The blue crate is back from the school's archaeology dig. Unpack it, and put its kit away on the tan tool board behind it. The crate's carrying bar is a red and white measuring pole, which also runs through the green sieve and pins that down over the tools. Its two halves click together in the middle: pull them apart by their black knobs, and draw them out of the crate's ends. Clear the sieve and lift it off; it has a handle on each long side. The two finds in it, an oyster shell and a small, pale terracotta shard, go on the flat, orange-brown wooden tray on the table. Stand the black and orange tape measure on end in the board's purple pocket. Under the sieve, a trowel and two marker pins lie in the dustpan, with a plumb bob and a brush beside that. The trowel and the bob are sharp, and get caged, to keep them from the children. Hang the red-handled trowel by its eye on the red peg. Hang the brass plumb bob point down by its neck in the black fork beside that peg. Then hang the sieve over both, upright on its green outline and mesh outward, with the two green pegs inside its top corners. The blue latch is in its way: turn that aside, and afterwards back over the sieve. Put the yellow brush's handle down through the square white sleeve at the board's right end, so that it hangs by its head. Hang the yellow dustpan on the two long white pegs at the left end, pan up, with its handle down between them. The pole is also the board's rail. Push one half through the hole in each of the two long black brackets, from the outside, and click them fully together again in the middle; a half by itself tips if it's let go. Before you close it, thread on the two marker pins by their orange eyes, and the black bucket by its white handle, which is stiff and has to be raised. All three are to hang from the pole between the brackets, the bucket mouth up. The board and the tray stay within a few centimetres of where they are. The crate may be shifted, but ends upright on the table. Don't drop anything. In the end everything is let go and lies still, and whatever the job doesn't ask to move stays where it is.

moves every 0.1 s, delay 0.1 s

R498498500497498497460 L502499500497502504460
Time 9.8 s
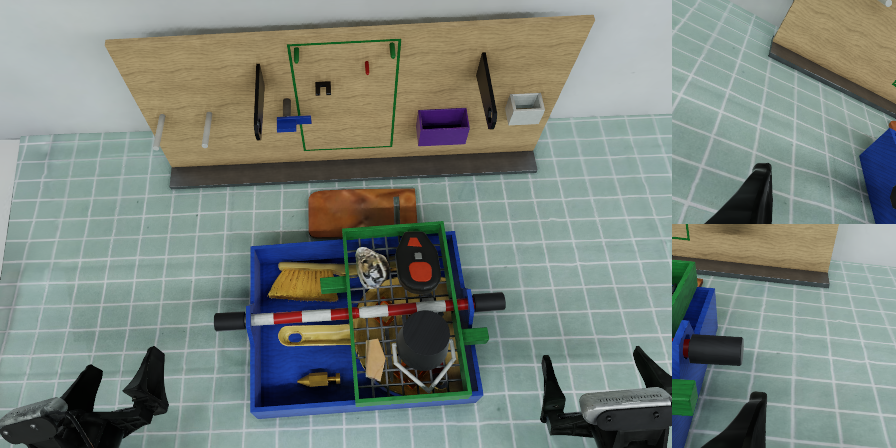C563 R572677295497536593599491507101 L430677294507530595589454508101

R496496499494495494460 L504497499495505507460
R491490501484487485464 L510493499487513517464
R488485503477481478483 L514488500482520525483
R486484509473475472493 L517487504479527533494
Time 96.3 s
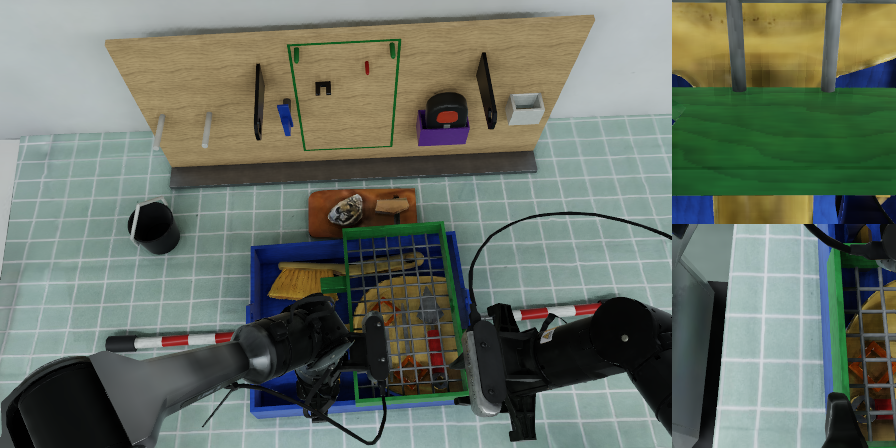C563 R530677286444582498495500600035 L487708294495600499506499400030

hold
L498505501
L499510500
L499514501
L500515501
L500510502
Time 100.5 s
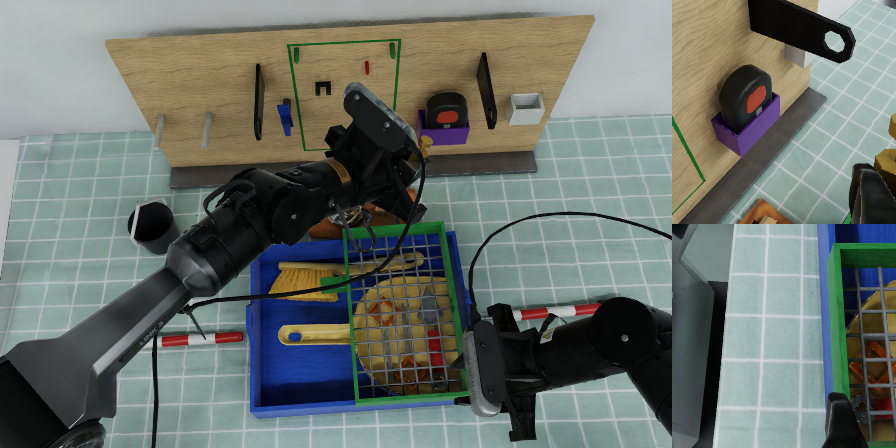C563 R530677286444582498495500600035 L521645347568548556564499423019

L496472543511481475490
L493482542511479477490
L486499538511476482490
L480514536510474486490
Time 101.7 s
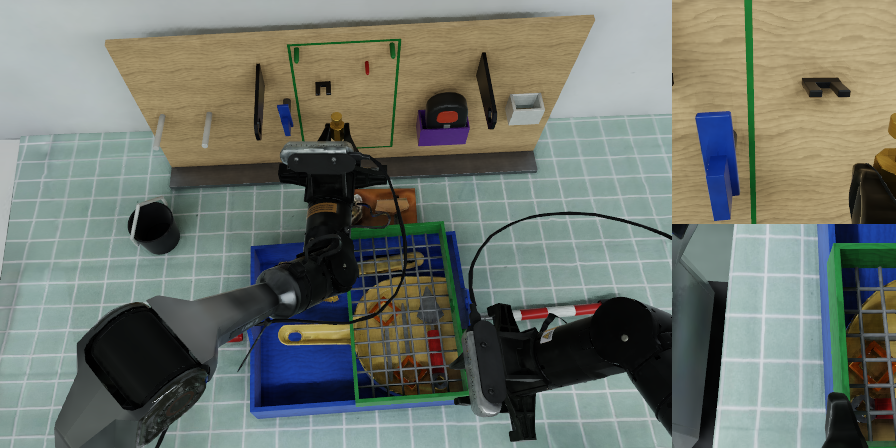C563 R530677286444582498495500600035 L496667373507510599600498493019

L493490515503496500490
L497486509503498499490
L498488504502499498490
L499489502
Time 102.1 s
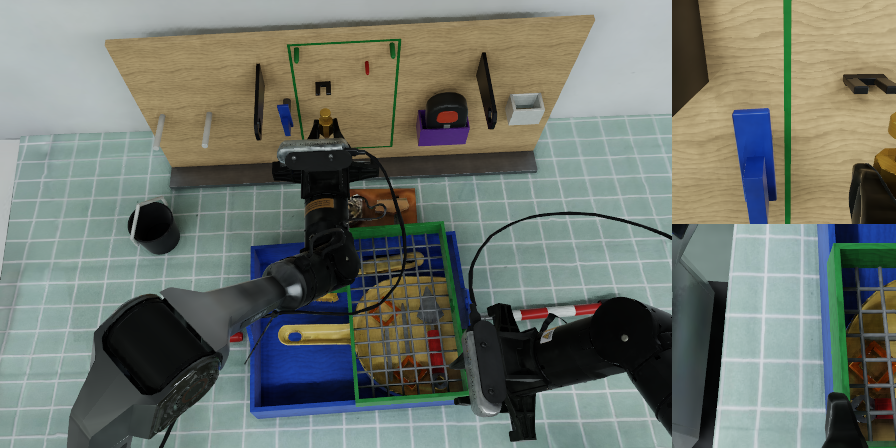C563 R530677286444582498495500600035 L492669377498507600600502502019

L499490502
L500490501
L500489501
L500489501
L499489501
L500489501
L500489501
L499490501
L499489501
L500489501
L500490501
L500490501
L499489502
L499489501
L500489501
L500489501
L500489501
L499489501
L499489501
L499490501
L500491501
L499490506
L499491511
L499493509
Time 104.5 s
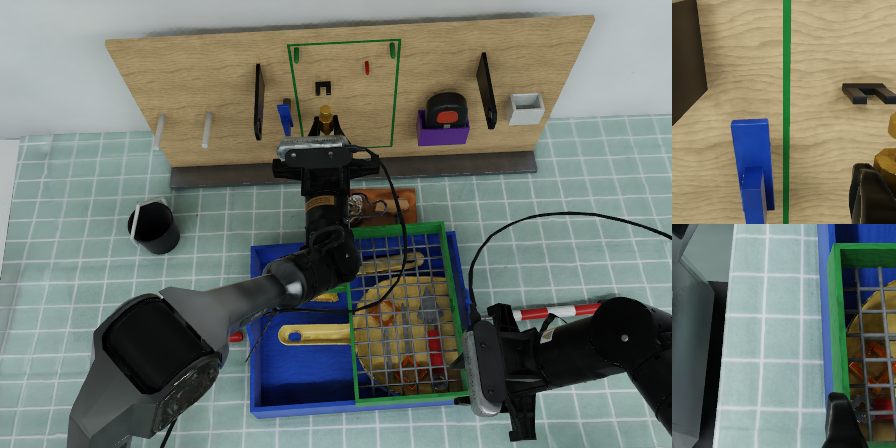C563 R530677286444582498495500600034 L492668377498507600600501502019

L498497505
L499499502
L500499501
L501498501
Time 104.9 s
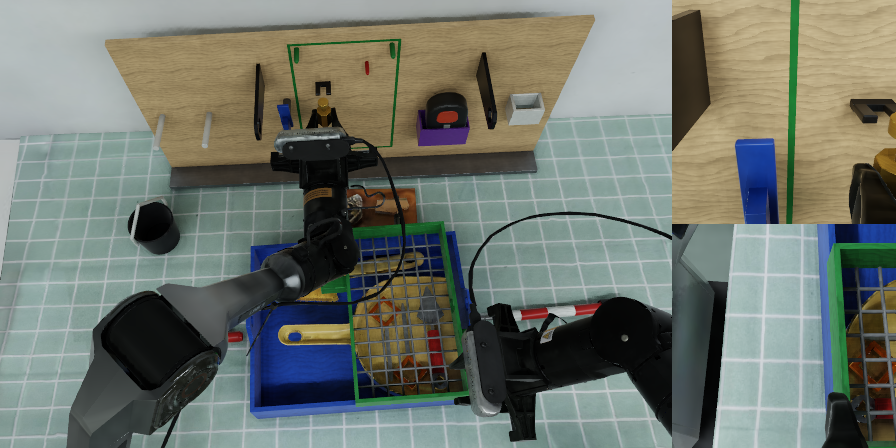C563 R530677286444582498495500600034 L491667379498506600600500502019

L501498500
L501498500
L501498500
L501498501
L500498501
L500498501
L501498500
L501498500
L501498500
hold
L500498501
L500498501
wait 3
L500499502
L499500505501499501490
L499500505
L499501503
hold
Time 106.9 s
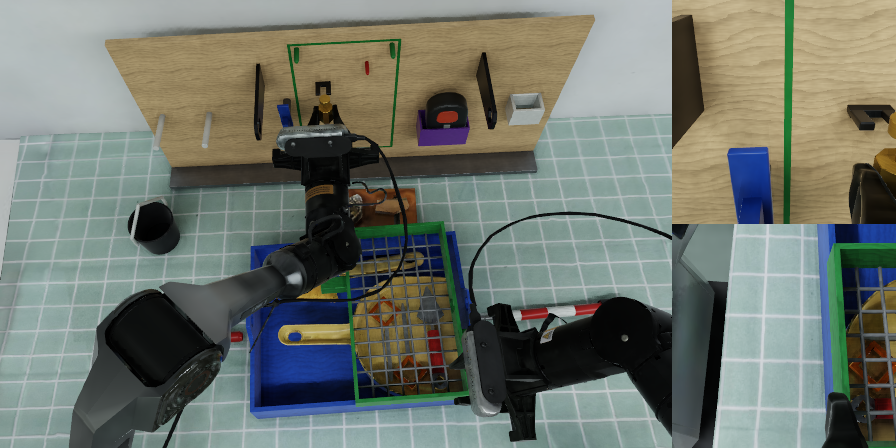C563 R530677286444582497495500600034 L492667381497506600600500502019

hold
L499498500
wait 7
L498499503
L498499505
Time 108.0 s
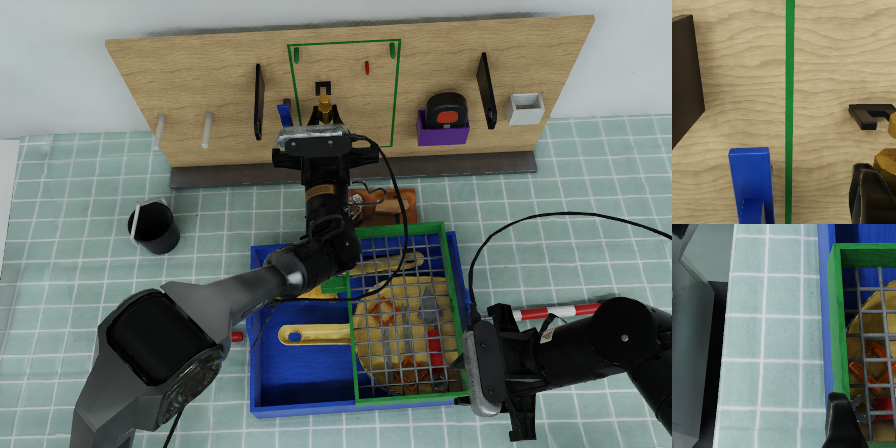C563 R530677286444582497495500600034 L492667381497505600600501503019

L499500505
L500501503
L501503501
L502503500
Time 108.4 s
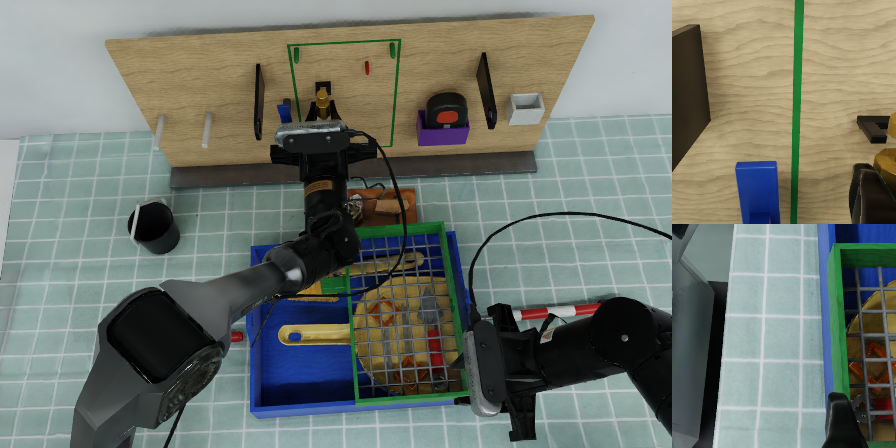C563 R530677286444582497495500600034 L491666382496505600600500504019

L502503500
L502503500
L501503500
L501502500
L501502500
L501502500
L502502500
L502502500
L501502500
L501502500
L501502500
L501502500
L501502500
L501502500
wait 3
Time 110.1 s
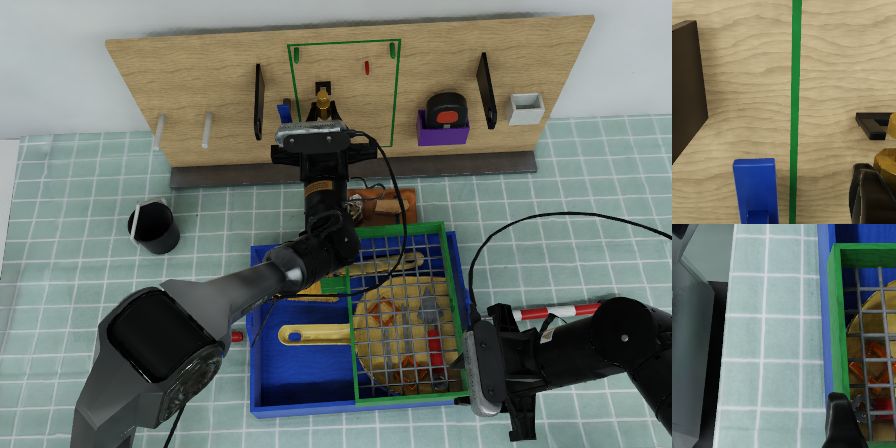C563 R530677286444582497495500600034 L491667382497505600600501503019

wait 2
L500500504
L500500507
L500500510
L500497511
L501496511
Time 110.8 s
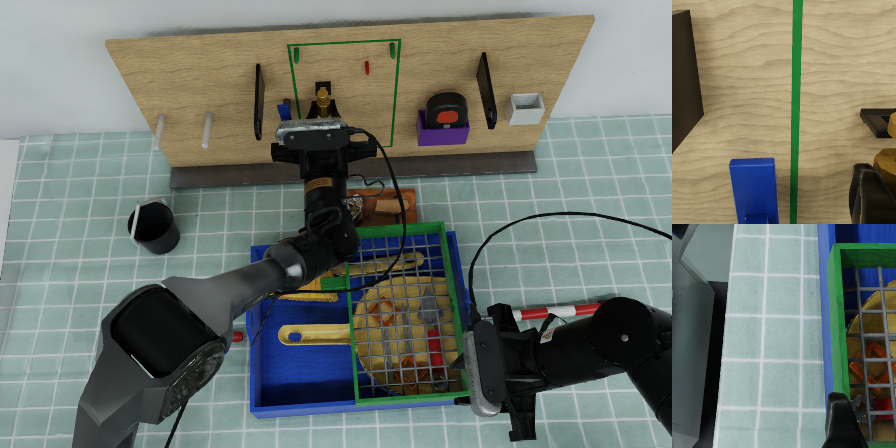C563 R530677286444582497495500600034 L491668384497506600600501503019

L501496511
L501497508
L501497504
L501496502
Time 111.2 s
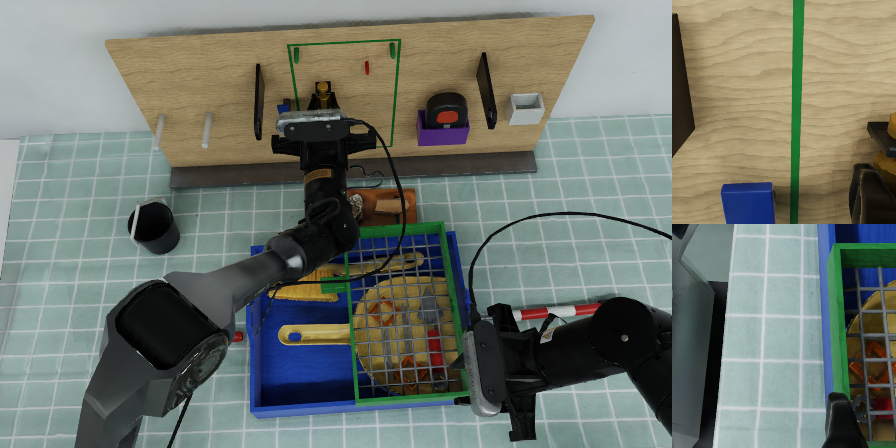C563 R530677286444582497495500600034 L491668387497506600600501503019

L501496501
L501496501
L501496501
L501496501
L501496500
L500496500
L500496500
L500497500
L500497500
L500496501
L500496501
L500496500
L501496500
L501496500
L501496500
L500496500
L500496500
L500497500
L500497500
L500497500
L500496500
L501497500
R494509500 L501497500
R489517499 L500497500
R485524500 L500497501
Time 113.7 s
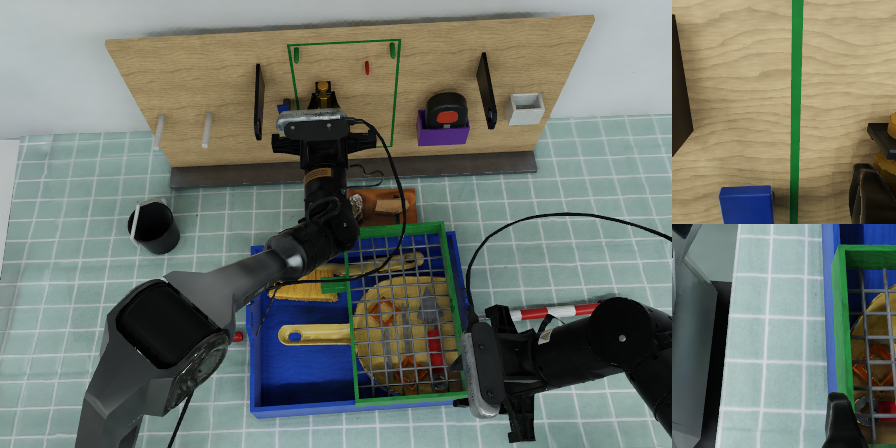C563 R530677285444582497494500600034 L491668387497506600600501503019

R484527501 L500497501
R483527501 L500497500
R483527501 L500497500
R484526501 L500498500
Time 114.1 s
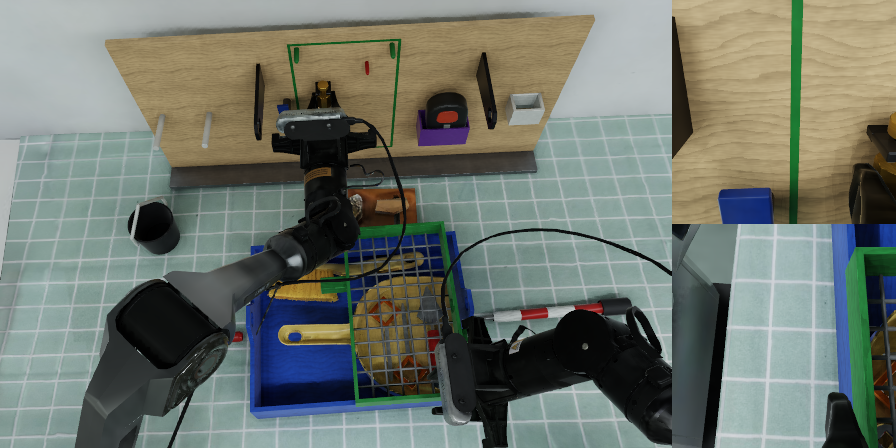C563 R524686284444583495494501600034 L491668387497506600600501503019

R486525501 L500497500
R489520501 L500498500
R492516501 L500498500
R493513501 L500497500
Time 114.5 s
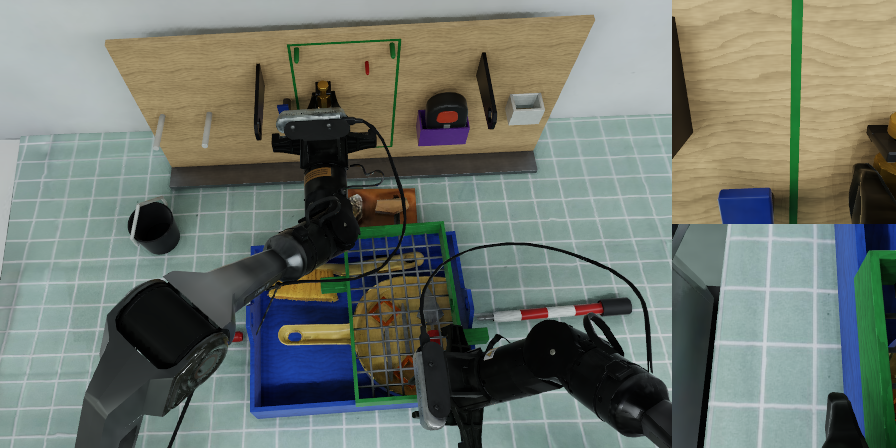C563 R519693284443582496494501600034 L491668387497506600600501503019

R494513501 L500497500
R497509500 L500497500
R500506500 L500497500
R501503500 L500498500
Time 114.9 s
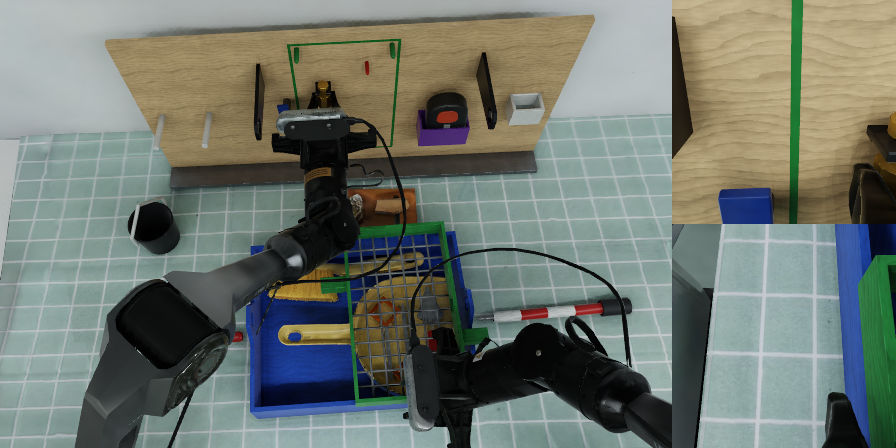C563 R516696285443582497495500600034 L491668387497506600600501503019

R502503500 L500498500
R502503500 L500498500
R502503500 L500498500
R502503500 L500498500
R502503500 L500498500
R502502500 L500498500
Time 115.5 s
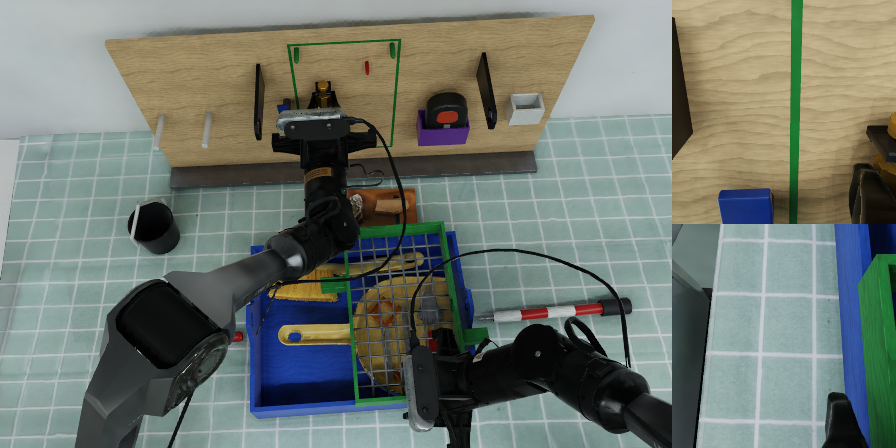C563 R517696285443582497495500600034 L491667387497506600600501503019

hold
hold
hold
hold
R500500500500500500465
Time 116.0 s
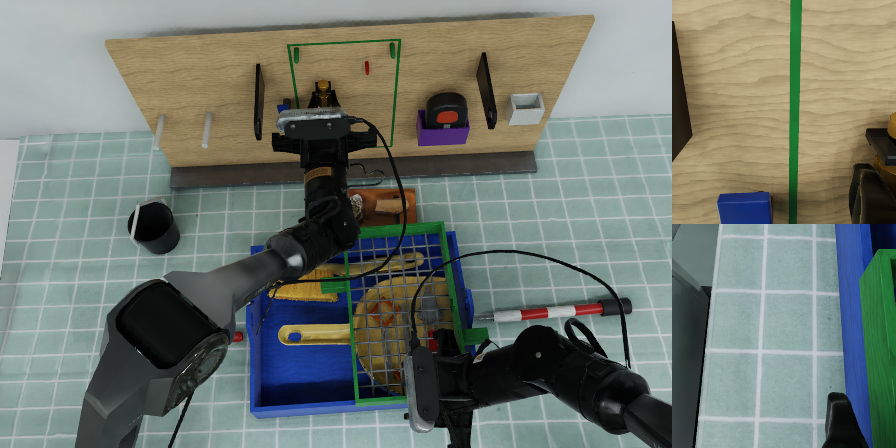C563 R517696285444583497495500600034 L491667387497506600600501503019

R500500500500500500465
R500500500500500500480
R500500500500500500495
R500500500500499500495
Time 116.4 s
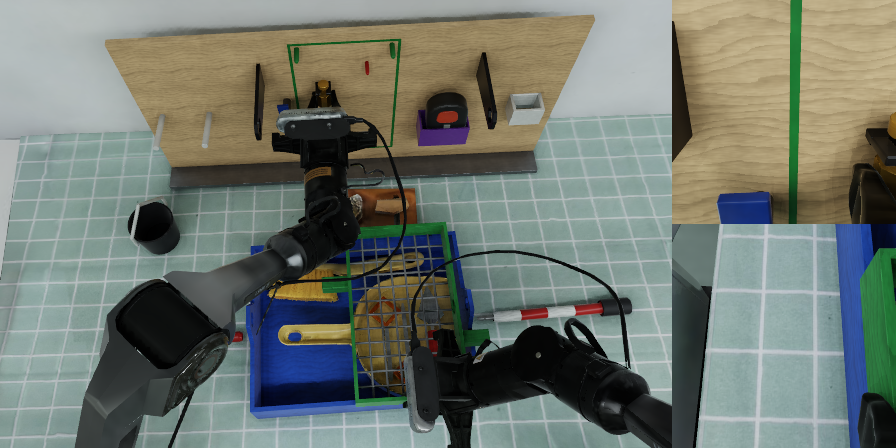C563 R517696284444583497495500600005 L491667387497506600600501503019

R500500500500499500495
R500489500500499497495
R500477500500499494495
R500467500500500492495
R500461501501500492495
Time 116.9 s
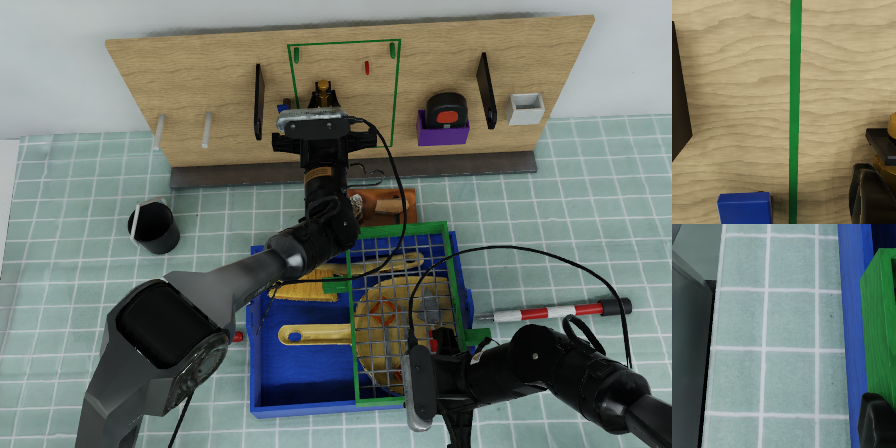C563 R517694284447585496495502600005 L491667387497506600600501503019

R510465515501507494495 L499502500
R521470530501515495495 L500504500
R534476543501523498495 L500504500500500499517
R542478549502527499495 L500504500500500500517
